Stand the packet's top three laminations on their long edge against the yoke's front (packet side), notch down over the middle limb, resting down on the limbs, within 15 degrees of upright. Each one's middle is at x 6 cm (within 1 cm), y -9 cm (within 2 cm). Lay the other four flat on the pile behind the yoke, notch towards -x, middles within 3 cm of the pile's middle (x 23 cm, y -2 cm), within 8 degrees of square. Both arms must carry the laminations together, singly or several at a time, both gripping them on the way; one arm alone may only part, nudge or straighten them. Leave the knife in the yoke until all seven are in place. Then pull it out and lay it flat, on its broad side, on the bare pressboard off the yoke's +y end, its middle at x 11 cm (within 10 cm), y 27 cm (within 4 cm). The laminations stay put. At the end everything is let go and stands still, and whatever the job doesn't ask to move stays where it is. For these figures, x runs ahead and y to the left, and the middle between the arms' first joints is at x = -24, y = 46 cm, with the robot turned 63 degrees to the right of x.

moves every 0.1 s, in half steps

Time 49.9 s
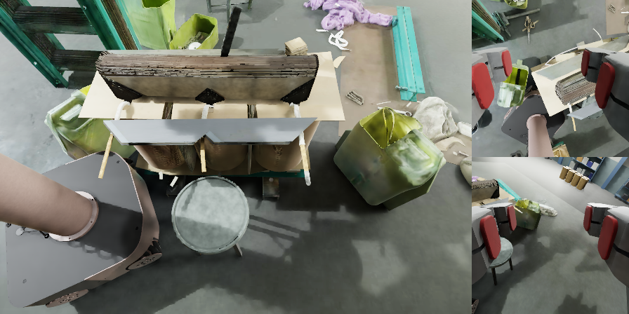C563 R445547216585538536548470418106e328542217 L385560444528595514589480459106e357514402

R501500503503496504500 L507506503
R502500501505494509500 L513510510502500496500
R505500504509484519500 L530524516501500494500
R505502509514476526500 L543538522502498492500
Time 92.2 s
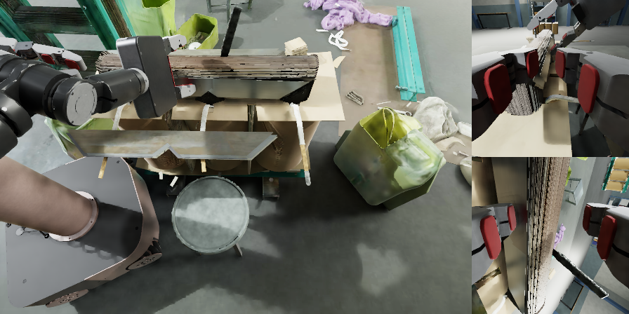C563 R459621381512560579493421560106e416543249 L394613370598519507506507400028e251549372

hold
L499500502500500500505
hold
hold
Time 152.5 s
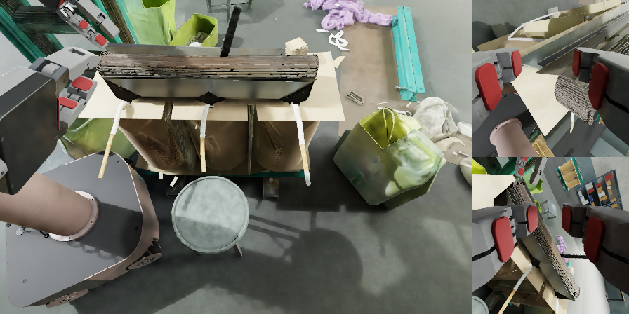C563 R422586341501535594549418530041e389562195 L388635428559577477572437471081e278519459

hold
hold
hold
hold
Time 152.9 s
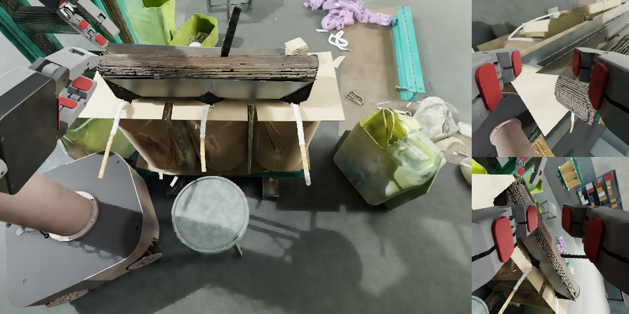C563 R422586341501535594549418530041e389562195 L388635428559577477572437471081e278519459

hold
hold
hold
hold
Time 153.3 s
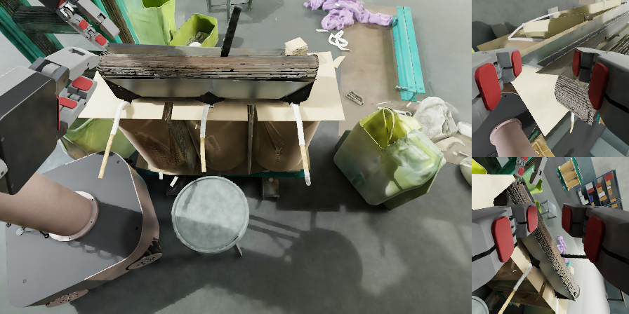C563 R422586341501535594549418530041e389562195 L388635428559577477572437471081e278519459

hold
hold
hold
hold
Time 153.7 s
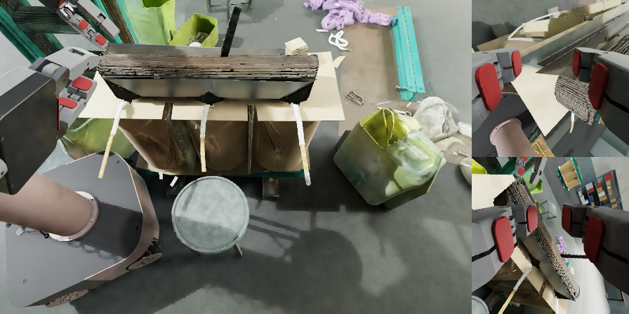C563 R422586341501535594549418530041e389562195 L388635428559577477572437471081e278519459

hold
hold
hold
hold
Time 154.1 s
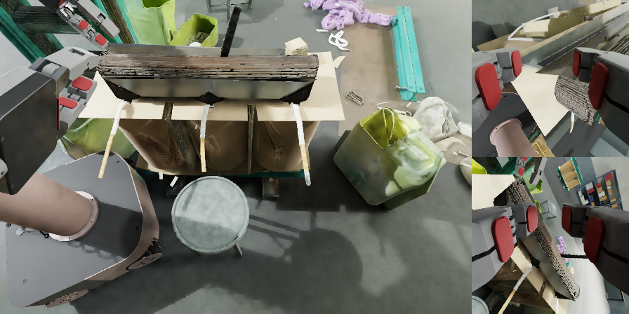C563 R422586341501535594549418530041e389562195 L388635428559577477572437471081e278519459

hold
hold
hold
hold
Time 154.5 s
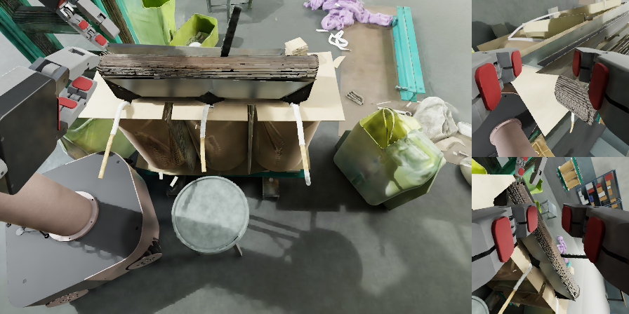C563 R422586341501535594549418530041e389562195 L388635428559577477572437471081e278519459

hold
hold
hold
hold
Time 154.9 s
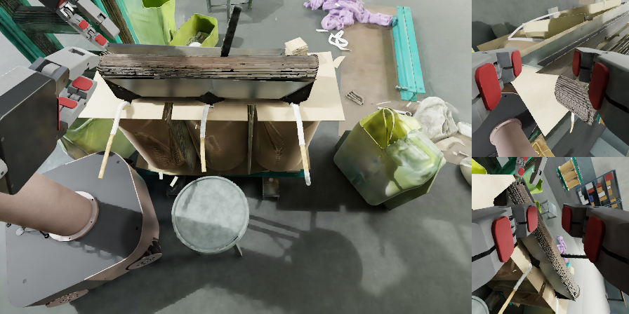C563 R422586341501535594549418530041e389562195 L388635428559577477572437471081e278519459

hold
hold
hold
hold
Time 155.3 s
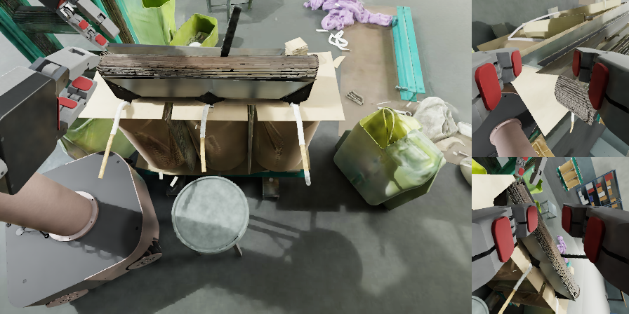C563 R422586341501535594549418530041e389562195 L388635428559577477572437471081e278519459

hold
hold
hold
hold
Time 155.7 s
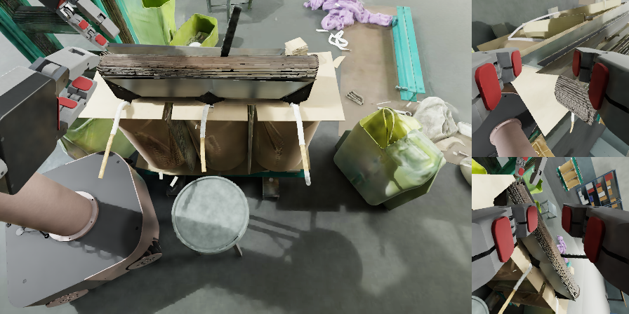C563 R422586341501535594549418530041e389562195 L388635428559577477572437471082e278519459

hold
hold
hold
hold
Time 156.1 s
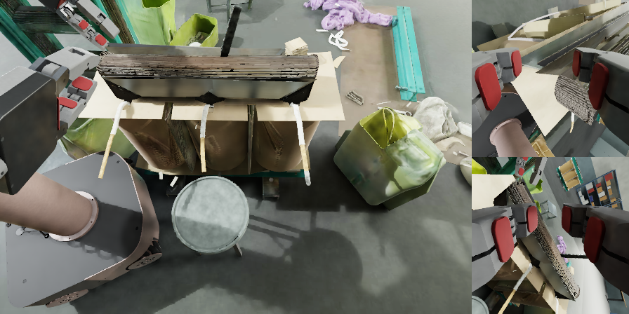C563 R422586341501535594549418530041e389562195 L388635428559577477572437471082e278519459

hold
hold
L503498508505504494460
L507498514509506486460
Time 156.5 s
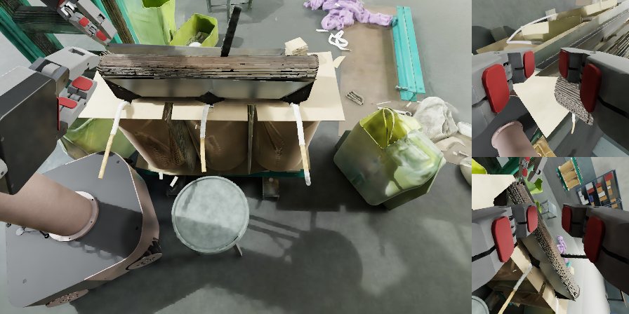C563 R422586341501535594549418530041e389562195 L389634429561577478570436468042e277519458

L509498524510508478489
L510500531514510471500
L511502523516510470510
L512506517516510470500
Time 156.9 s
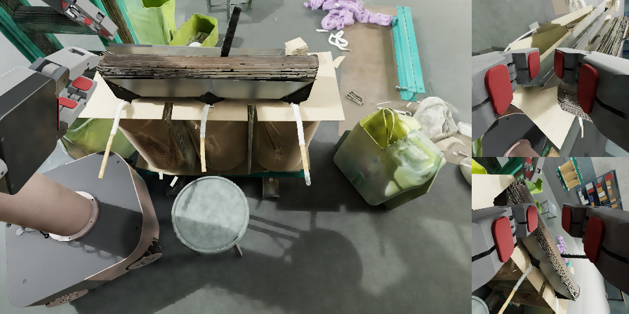C563 R422586341501535594549418530041e389562195 L391634434575564480550427454029e266533446

L515512505514508471500
L521514492513508473500
L518514484510506478500
L520508481508504482500
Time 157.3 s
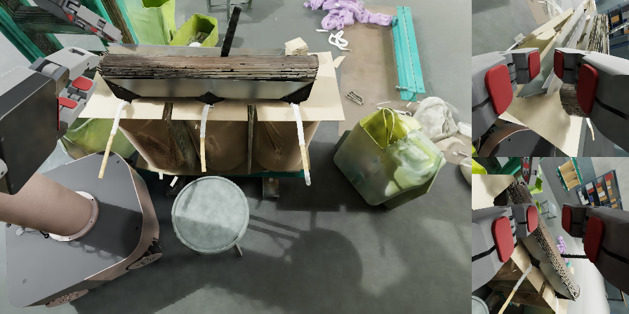C563 R422586341501535594549418530041e389562195 L395637432584550480533424444028e265546433

L516506475504502491500
L513504473
L510502469
L508502468
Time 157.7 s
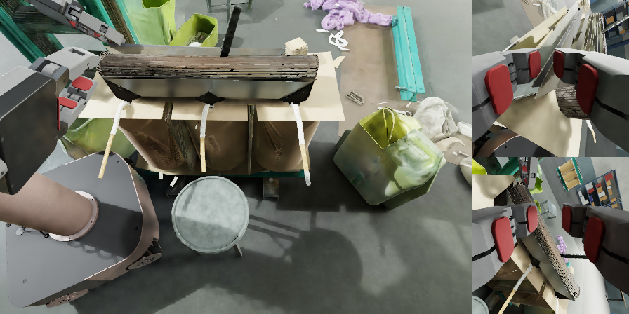C563 R422586341501535594549418530041e389562195 L398637427586548481531424443029e265550429

L507502477501502498505
L506502483
L502500490
hold
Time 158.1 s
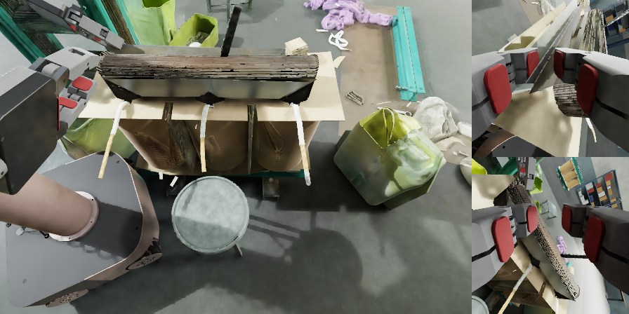C563 R422586341501535594549418530041e389562195 L398638424586548481530424442030e265551427

L500500500499500502505
hold
hold
hold
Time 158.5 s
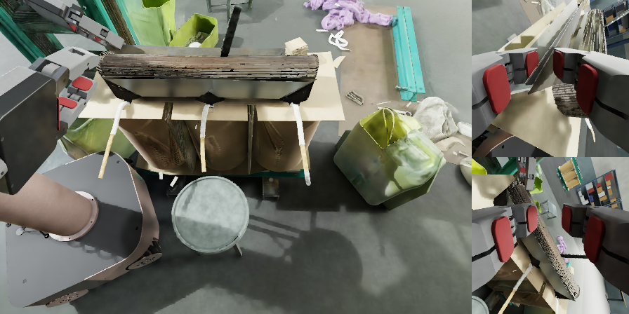C563 R422586341501535594549418530041e389562195 L398638424585548481530424443029e265551427

L500500500500500500505
hold
hold
hold
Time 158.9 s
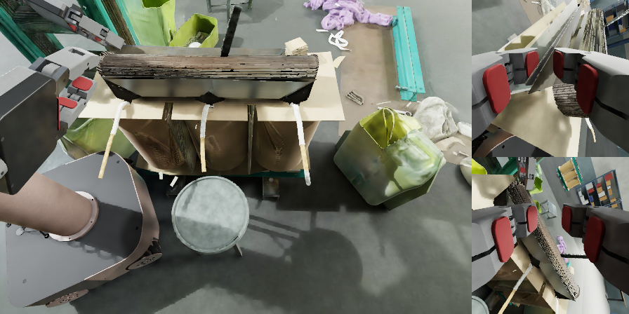C563 R422586341501535594549418530041e389562195 L398638424585548481530424443029e265551427

L500500500500500500506
hold
hold
hold
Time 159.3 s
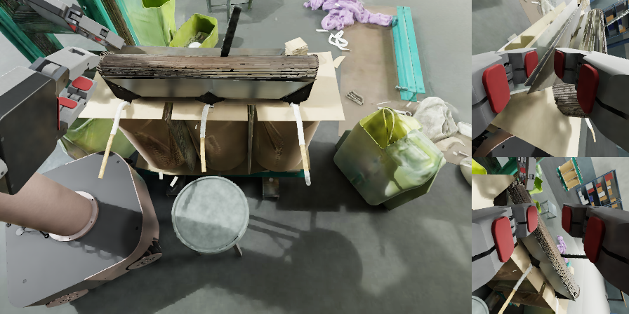C563 R422586341501535594549418530041e389562195 L398638424585548481530424443030e265551427

hold
hold
hold
hold
